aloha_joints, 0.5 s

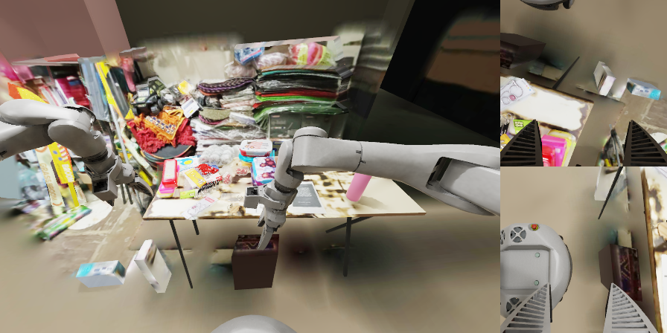R joints 21 -38 -84 -119 33 -77 42, 421 -14 110, 1 21 -98, 100 -2 0, 78. L joints 5 75 40 -89 32 -61 -74, 524 460 179, 24 9 -97, -34 94 0, 119. Base. Camera 54 26 683, 80 0 -60, 0 -100 1
[0.094, 1.312, 0.694, -1.548, 0.552, -1.058, -1.292, 0.99, 0.364, -0.663, -1.464, -2.076, 0.568, -1.338, 0.740, 0.65, 0.000, 0.000, 0.000]

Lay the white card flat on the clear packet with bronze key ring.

[0.094, 1.312, 0.694, -1.548, 0.552, -1.058, -1.292, 0.99, 0.364, -0.663, -1.464, -2.076, 0.568, -1.339, 0.740, 0.67, 0.024, -0.003, -0.006]
